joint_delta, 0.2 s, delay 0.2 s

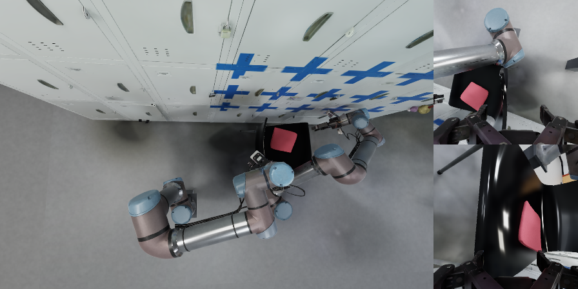R joints 39 -42 63 -65 -74 -65, 518 -615 63, -21 71 -67, -4 68 73, 88. L joints 18 -97 83 -86 -92 -87, 264 -116 446, 3 -18 -98, -25 95 -19, 88. Camera 301 202 1327, 9 -9 -99, -1 -100 9

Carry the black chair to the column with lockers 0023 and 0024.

R500518479512496496500 L495508491501495493500
